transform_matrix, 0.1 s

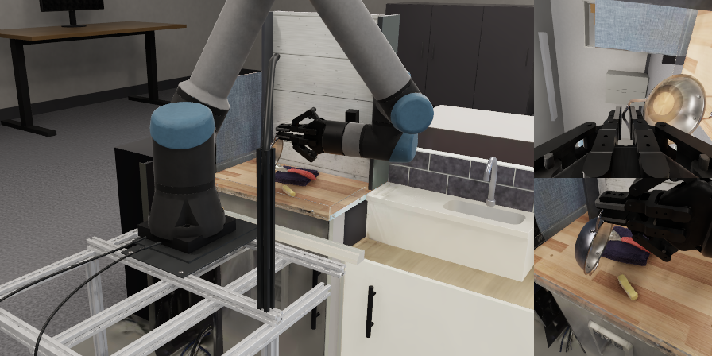R 329 -2 151, -17 98 -1, 10 1 -100, 9. Camera -753 -760 482, 76 57 -32, 60 -80 0
matrix: 0.980 0.098 -0.174 0.329 0.174 0.011 0.985 -0.002 0.098 -0.995 -0.006 0.151; gripper: 0.009

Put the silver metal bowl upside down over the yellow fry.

matrix: 0.983 0.058 -0.173 0.330 0.171 0.049 0.984 -0.004 0.066 -0.997 0.039 0.147; gripper: 0.000
